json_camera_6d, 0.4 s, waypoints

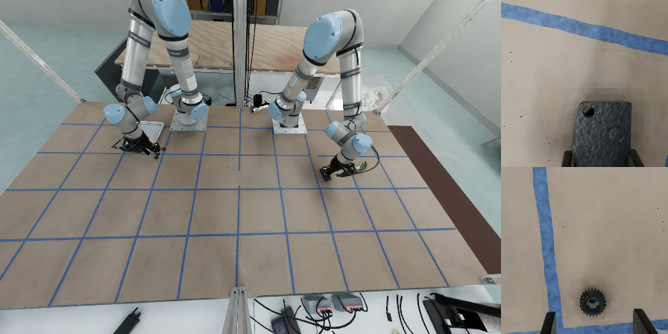R -585 -80 884, -5 49 87, -100 -7 -2, 56. L 470 42 910, -6 50 86, -97 18 -17, 40. Camera 805, 6 -50 -86
{"right": {"position": [-0.585, -0.080, 0.884], "rotation": [-0.052, 0.867, -0.495, -0.997, -0.072, -0.021], "gripper": 0.056}, "left": {"position": [0.470, 0.042, 0.910], "rotation": [0.242, 0.848, -0.472, -0.968, 0.180, -0.173], "gripper": 0.040}}

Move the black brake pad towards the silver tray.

{"right": {"position": [-0.585, -0.080, 0.885], "rotation": [-0.052, 0.867, -0.495, -0.997, -0.072, -0.021], "gripper": 0.056}, "left": {"position": [0.322, 0.074, 0.860], "rotation": [0.189, 0.854, -0.484, -0.980, 0.133, -0.147], "gripper": 0.000}}
